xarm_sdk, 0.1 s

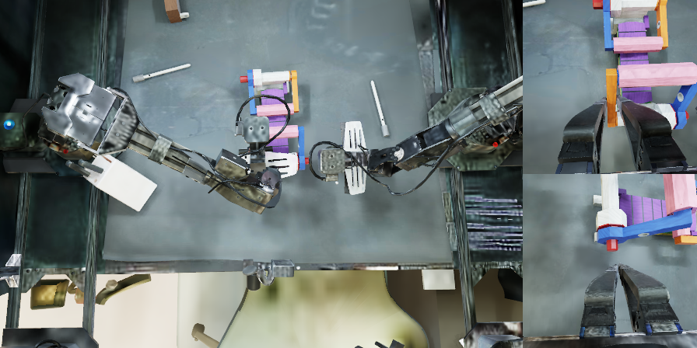R -75 -104 73, 19 61 -77, 96 5 27, 0. L -64 46 105, 61 4 -79, 7 -100 0, 11. Camera -291 28 1039, 18 1 -98, -1 -100 -1
right.set_servo_cartesian([-74.5, -104.0, 73.2, 160.6, -35.1, 104.5])
right.set_gripper_position(0)
left.set_servo_cartesian([-63.7, 46.2, 105.3, 179.7, -37.5, 4.1])
left.set_gripper_position(152)

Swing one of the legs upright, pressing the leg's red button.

right.set_servo_cartesian([-77.1, -113.2, 69.4, 160.6, -34.4, 105.0])
left.set_servo_cartesian([-70.5, 48.1, 110.6, 180.3, -50.5, 2.7])
left.set_gripper_position(0)
